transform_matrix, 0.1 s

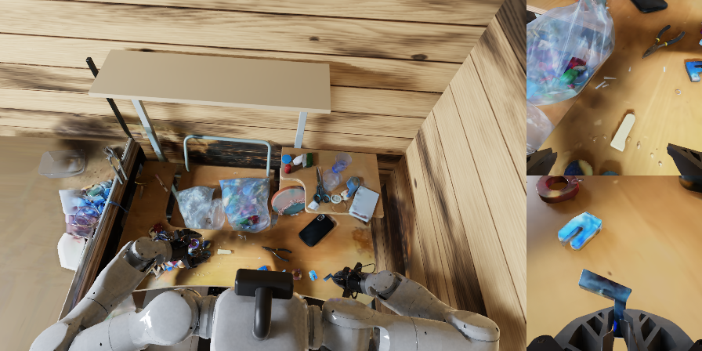R 234 -280 11, 28 55 -79, 89 -45 1, 8. L 282 241 119, 39 -63 -67, -86 -51 -3, 78. Camera -99 -3 1283, 52 3 -85, 8 -100 1
right matrix: 0.353 0.891 0.284 0.234 0.701 -0.454 0.550 -0.280 0.619 0.005 -0.785 0.011; gripper: 0.008
left matrix: 0.319 -0.862 0.393 0.282 -0.592 -0.505 -0.628 0.241 0.740 -0.032 -0.672 0.119; gripper: 0.078

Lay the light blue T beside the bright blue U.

right matrix: 0.358 0.892 0.277 0.234 0.701 -0.453 0.551 -0.280 0.617 -0.003 -0.787 0.010; gripper: 0.023
left matrix: 0.320 -0.862 0.394 0.282 -0.590 -0.506 -0.629 0.241 0.741 -0.032 -0.671 0.119; gripper: 0.079
